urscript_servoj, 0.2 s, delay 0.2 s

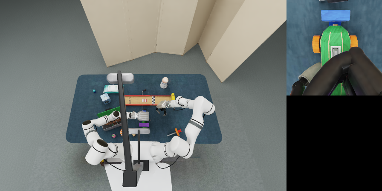R joints 67 -59 3 -92 2 -12 -74, 310 -182 109, -70 9 -71, 59 64 -49, 47, tips -20 91 125, -34 135 145, -32 80 87, -42 81 67, -56 83 55. L joints -38 -104 -43 -82 50 -25 109, 275 -21 55, -8 -1 -100, -3 -100 1, 43, tips -3 91 124, 13 133 146, 18 80 84, 35 78 77, 50 82 63. Camera -43 -29 1260, 43 1 -90, -2 -100 -2
servoj([1.1675, -1.0265, 0.0563, -1.6065, 0.0301, -0.2179, -1.2877]) # right
rq_move(139) # right
set_thumb([-0.020, 0.091, 0.125]) # right
set_index([-0.034, 0.135, 0.145]) # right
set_middle([-0.032, 0.080, 0.087]) # right
set_ring([-0.042, 0.081, 0.067]) # right
set_little([-0.056, 0.083, 0.055]) # right
servoj([-0.6706, -1.8214, -0.7484, -1.4250, 0.8682, -0.4444, 1.9098]) # left
rq_move(148) # left
set_thumb([-0.003, 0.091, 0.124]) # left
set_index([0.013, 0.133, 0.146]) # left
set_middle([0.018, 0.080, 0.084]) # left
set_ring([0.035, 0.078, 0.077]) # left
set_little([0.050, 0.082, 0.063]) # left

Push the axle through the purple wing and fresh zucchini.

servoj([0.9988, -0.8535, -0.0682, -1.8349, 0.1085, 0.0093, -1.2081]) # right
rq_move(140) # right
set_thumb([-0.019, 0.091, 0.124]) # right
set_index([-0.034, 0.134, 0.145]) # right
rq_move(194) # left
set_thumb([-0.003, 0.091, 0.125]) # left
